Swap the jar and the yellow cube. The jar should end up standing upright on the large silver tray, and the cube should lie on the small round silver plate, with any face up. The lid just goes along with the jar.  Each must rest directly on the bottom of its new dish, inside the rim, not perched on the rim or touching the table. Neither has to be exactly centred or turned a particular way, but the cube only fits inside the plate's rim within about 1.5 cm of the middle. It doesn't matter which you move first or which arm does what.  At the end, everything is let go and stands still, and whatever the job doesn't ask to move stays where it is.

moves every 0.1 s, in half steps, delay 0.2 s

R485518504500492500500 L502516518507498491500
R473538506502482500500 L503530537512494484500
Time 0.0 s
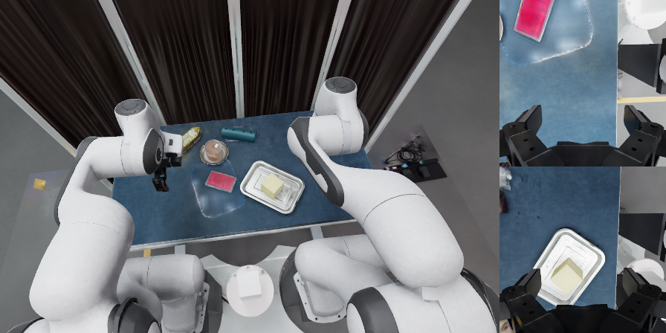C561 R551698371501600500511499401085e563615253 L427703356498600495508495400085e438614242

R456562510500470500500 L507550555512490471500
R442582510498464502500 L509570564509490463500
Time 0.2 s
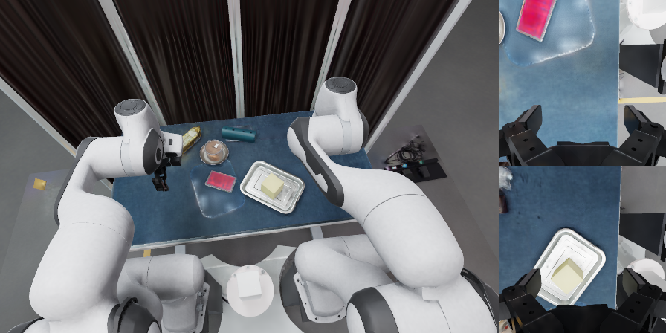C561 R551698371501600500512500401085e563615253 L427703358499600497508497400085e438614243

R440586510496464501500 L509574564503492464500
R436590511496462501500 L511580568501492464500
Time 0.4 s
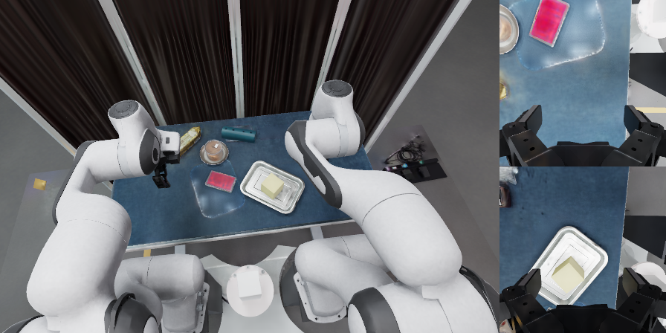C561 R548703372502600502521502402085e564614255 L427705363508600503512502401085e437613246

R436590513494460501500 L514578575501492462500
R438586512494462501500 L516568577501492464500
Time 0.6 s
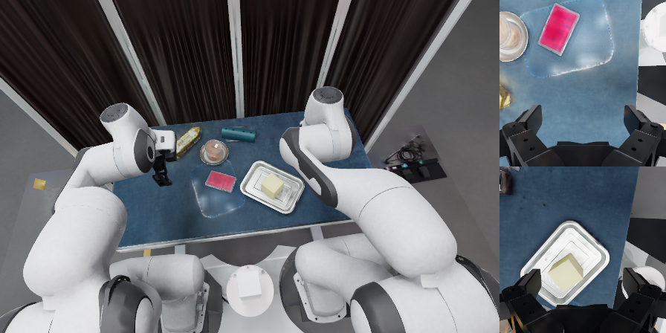C561 R544708373502600503529502404085e564613258 L427711367517598504515502401085e435610252

R436588511494462501500 L513566581503492464500
R434590511494460503500 L511566584503492464500
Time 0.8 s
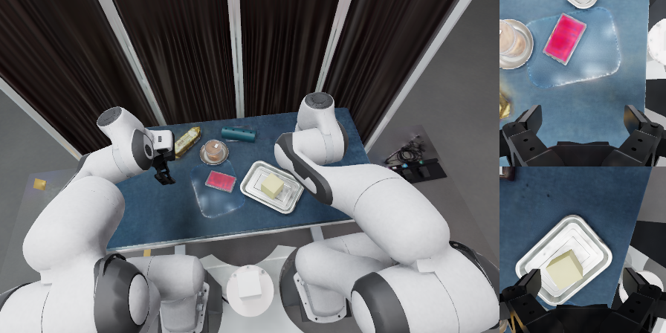C561 R541712374502600503536502407085e564612261 L428715370524597506517502401085e433609257

R438588510495462503500 L509564582504492468500
R436590509494462503500 L507568584504492468500
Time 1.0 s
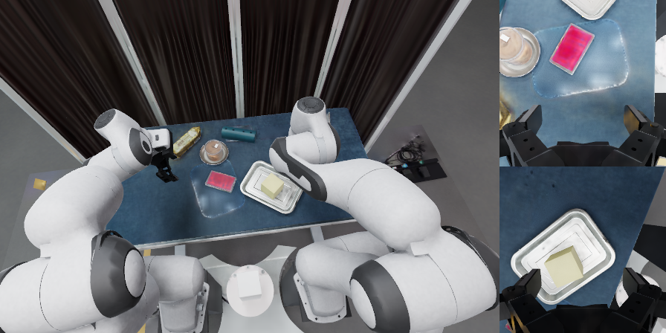C561 R537718375502600502544501410085e564610266 L429719375533594508520501402085e431607266

R436592509494462501500 L506570586507492467500
R438588508494464501500 L505568581506492469500
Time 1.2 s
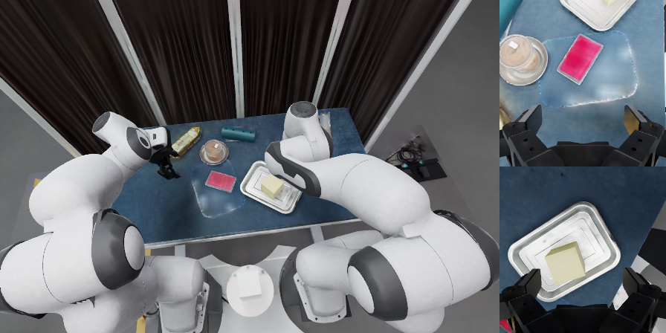C561 R533723376501600502553501415085e563608272 L429723380542590510522501403085e429607274

R440592508494464501500 L503570583506492471500
R442596508494466501500 L504572585506492469500
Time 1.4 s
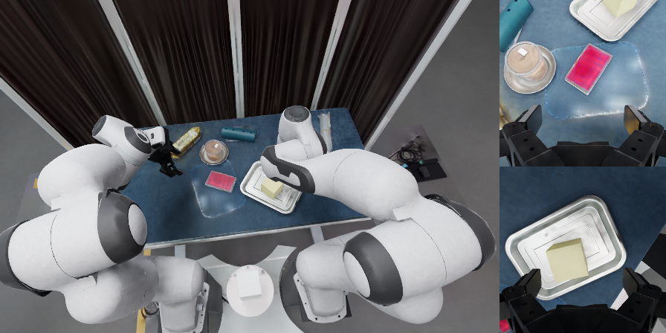C561 R528730377501600502562501421085e561607280 L430728387551585515526501403085e429607285

R448590509494470501500 L507566580506494469500
R461584507494478501500 L507568582509494467500
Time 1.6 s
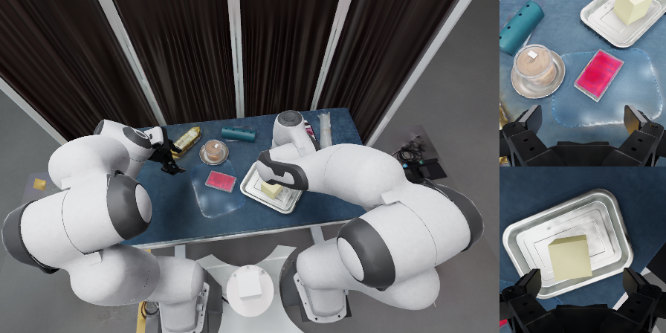C561 R525734377501600502567501425085e560607284 L430731391555581517528501404085e429608292

R471576506496486501500 L505568583509492465500
R479564505496490501500 L501564579511492467500
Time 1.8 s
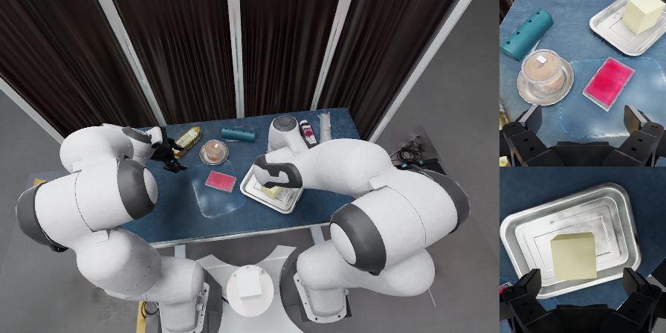C561 R522740378501600502571501430085e557607290 L431736396562576521531501405085e429610301

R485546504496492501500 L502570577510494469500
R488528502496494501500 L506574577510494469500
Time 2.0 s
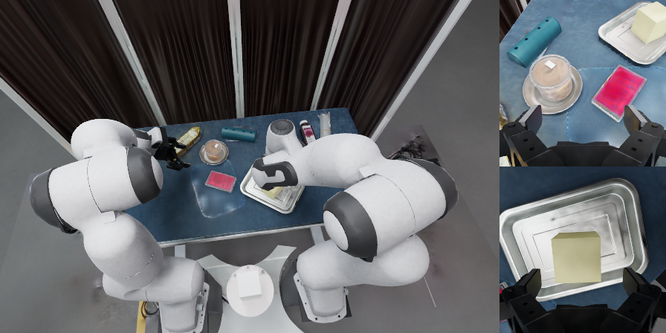C561 R521745378501600502573501432085e556607296 L432740402567570524533500406085e429614310

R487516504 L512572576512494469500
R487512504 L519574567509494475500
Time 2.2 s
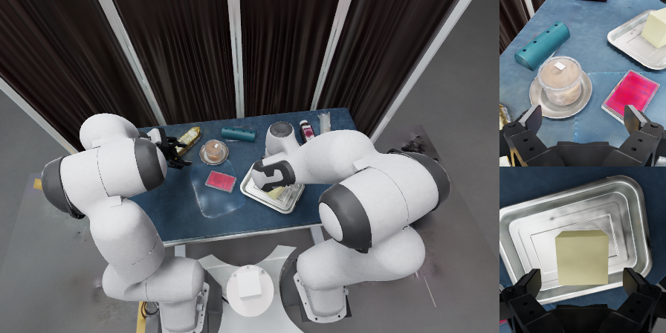C561 R521748378501600501574500432085e554607299 L432744407572564527536500407085e428618318

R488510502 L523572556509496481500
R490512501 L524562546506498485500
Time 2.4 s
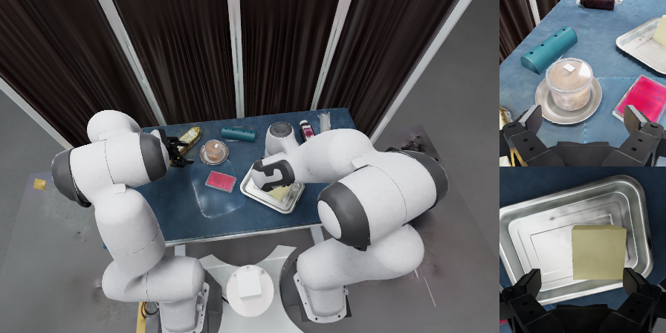C561 R521748378501600501574500433085e554607299 L433749411575558530538500407085e427623325

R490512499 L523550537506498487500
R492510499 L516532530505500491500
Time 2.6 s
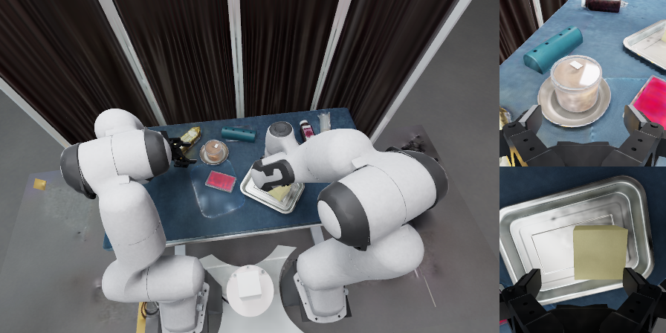C561 R520748379500600501575500433085e554607300 L435756415577555532539499408085e426628331

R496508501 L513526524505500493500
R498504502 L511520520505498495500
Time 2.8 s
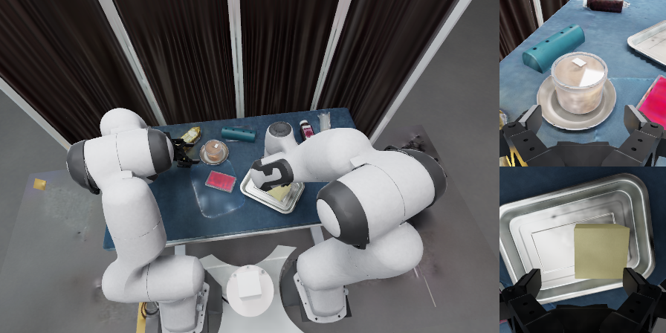C561 R520749378500600500575500434085e554607300 L436759417578553532539499408085e426630334

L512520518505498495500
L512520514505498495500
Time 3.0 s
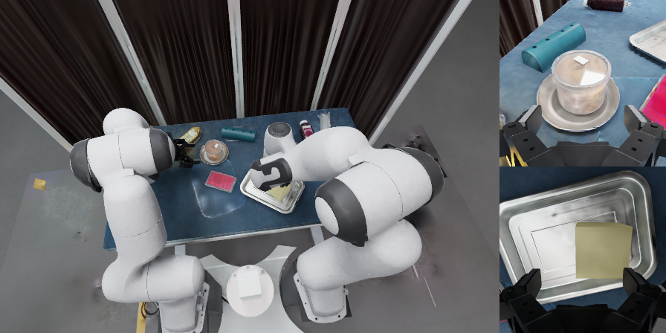C561 R519750378500600500575500434085e553608301 L437760418578553532539499408085e426632336

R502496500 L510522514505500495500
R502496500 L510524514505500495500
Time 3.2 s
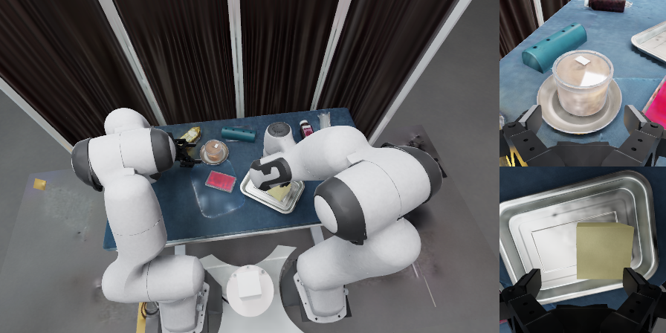C561 R519750379500600499575500434085e553608302 L438761419579552533539499408085e426633336

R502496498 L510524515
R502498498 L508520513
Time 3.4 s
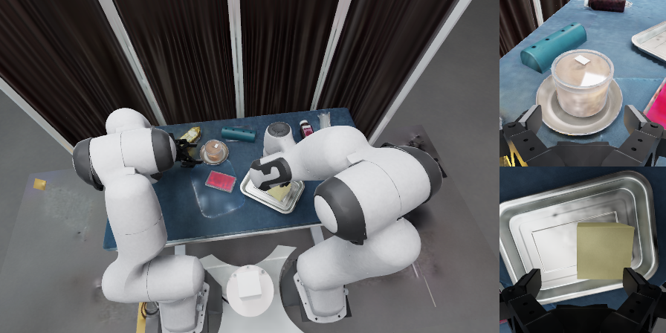C561 R519750379500600499575500434085e553608302 L439762419579552533539499408085e426634337

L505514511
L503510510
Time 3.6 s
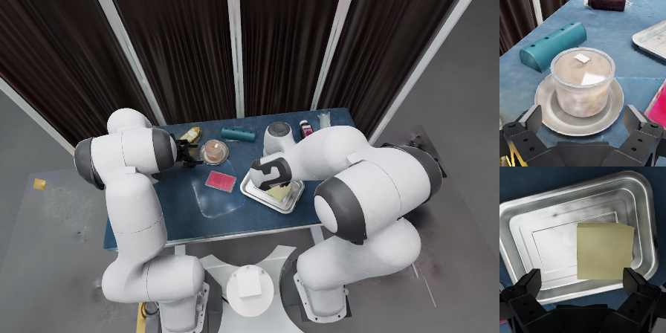C561 R519750379500600499575500434085e553608302 L439763419579552533538499408085e426634338

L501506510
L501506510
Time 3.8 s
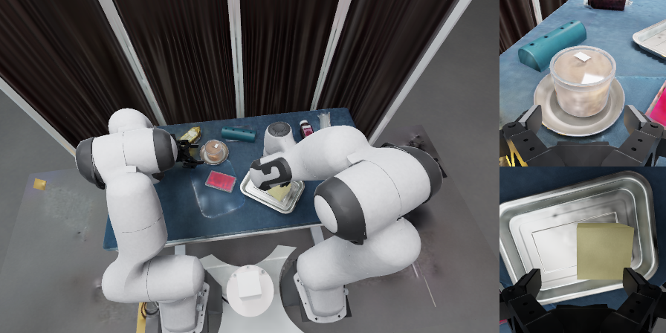C561 R519750379500600499575500434085e553608302 L440764419579552532538499408085e426635338

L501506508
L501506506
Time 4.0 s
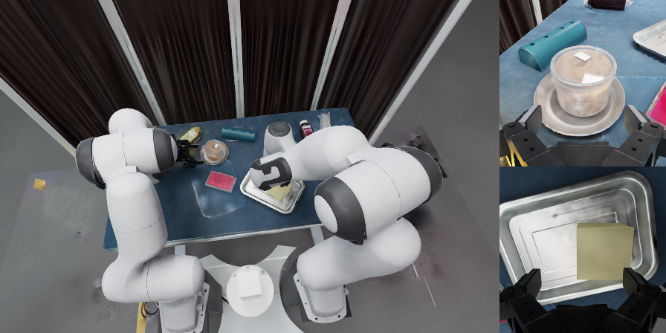C561 R519750379500600499575500434085e553608302 L440764420579552533538499408085e426635338

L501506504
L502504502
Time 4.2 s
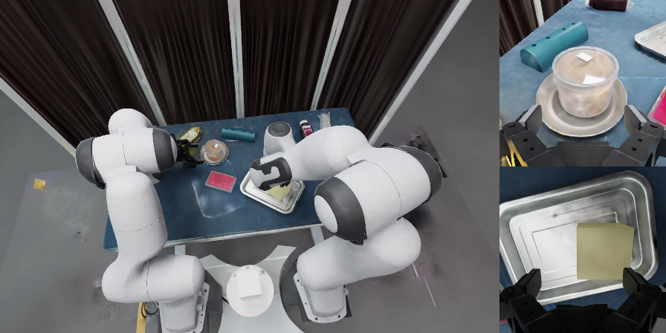C561 R519750379500600499575500434085e553608302 L440764420579551533539500408085e426636339

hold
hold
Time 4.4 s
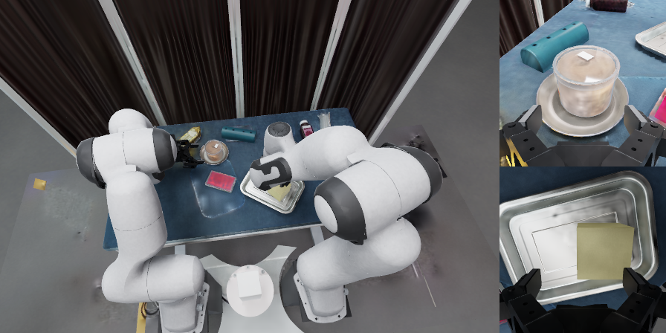C561 R519750379500600499575500434085e553608302 L440765420580550534539500408085e425636339

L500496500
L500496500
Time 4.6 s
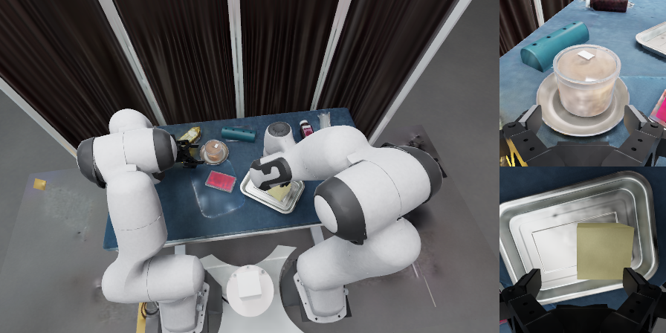C561 R519750379500600499575500434085e553608302 L440765421580550534539500408085e425637340

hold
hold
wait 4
